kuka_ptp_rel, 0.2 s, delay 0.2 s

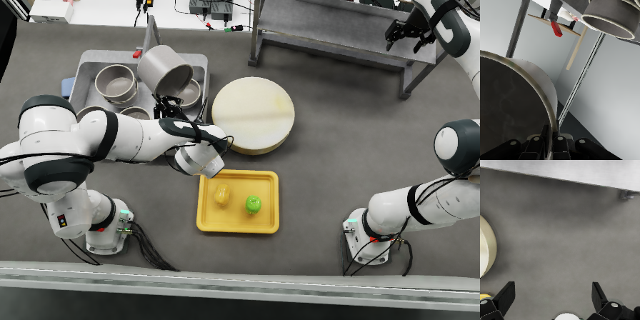R joints 0 -1 -1 -94 0 86 4, 519 -522 438, -11 1 -99, -6 -100 0, 89. L joints -67 8 -3 -141 76 71 6, 380 313 323, 74 66 15, -57 72 -40, 8. Camera -190 7 1220, 35 0 -94, 4 -100 1

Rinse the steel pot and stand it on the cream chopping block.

R: PTP_REL {A1 0.63, A2 0.46, A3 0.47, A4 -0.71, A5 2.53, A6 0.67, A7 -5.18}
R: GRIP(48.9)
L: PTP_REL {A1 -0.09, A2 -2.42, A3 -0.47, A4 1.51, A5 -1.83, A6 5.39, A7 4.56}
L: GRIP(0.2)
